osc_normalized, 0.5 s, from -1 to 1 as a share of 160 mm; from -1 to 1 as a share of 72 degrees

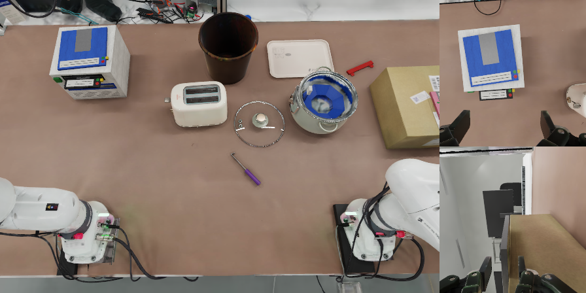R 324 -970 143, 96 26 -2, -2 0 -100, 36. L 572 491 513, 12 4 -99, -3 -100 -4, 85. Camera -94 17 1061, 35 0 -94, -1 -100 -1

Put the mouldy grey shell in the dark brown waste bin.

[0.059, 0.012, 0.003, -0.003, -0.003, 0.001, 0.16, 0.000, 0.000, 0.000, 0.000, 0.000, 0.000, -1.00]
